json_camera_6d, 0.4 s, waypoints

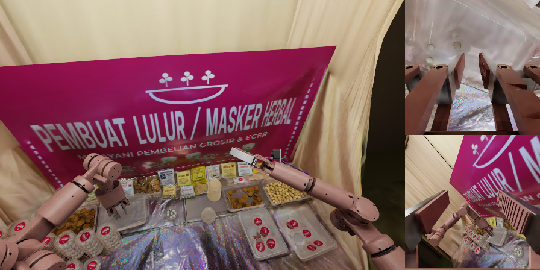R 90 45 543, -88 -39 28, 28 5 96, 68. L -343 334 820, 0 76 65, 77 -41 48, 22. Base. Camera 833, 0 -77 -63
{"right": {"position": [0.090, 0.045, 0.543], "rotation": [0.392, -0.918, -0.065, 0.281, 0.053, 0.958], "gripper": 0.068}, "left": {"position": [-0.343, 0.334, 0.820], "rotation": [-0.632, -0.507, 0.586, 0.775, -0.414, 0.477], "gripper": 0.022}, "base": [0.000, 0.000, 0.000]}

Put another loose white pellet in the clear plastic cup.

{"right": {"position": [0.090, 0.045, 0.544], "rotation": [0.392, -0.918, -0.064, 0.281, 0.053, 0.958], "gripper": 0.069}, "left": {"position": [-0.374, 0.347, 0.826], "rotation": [-0.740, -0.422, 0.523, 0.672, -0.464, 0.577], "gripper": 0.023}, "base": [0.000, 0.000, 0.000]}
